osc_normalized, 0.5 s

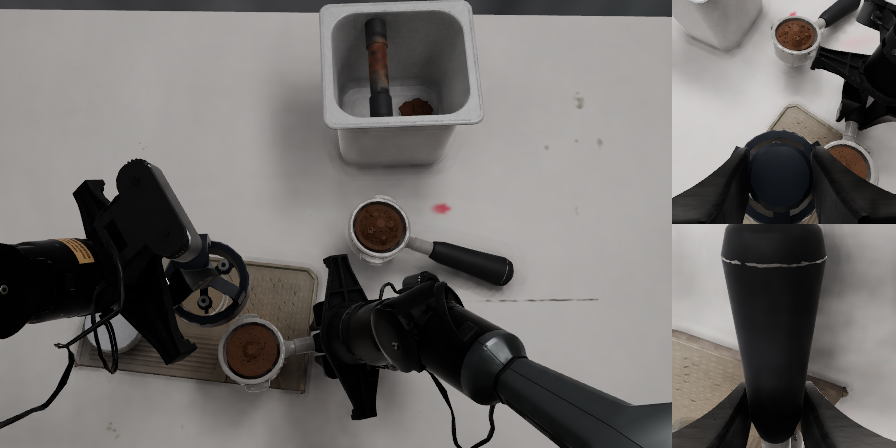R 279 -3 48, 12 37 -92, -97 -14 -18, 26. L 316 113 235, 35 -49 -80, -87 -49 -8, 33. Camera 100 -9 899, 35 -1 -94, -3 -100 0

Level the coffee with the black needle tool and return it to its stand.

[0.000, 0.000, 0.000, 0.000, 0.000, 0.000, 1.00, 0.144, 0.133, -0.287, -0.041, 0.071, 0.042, 1.00]
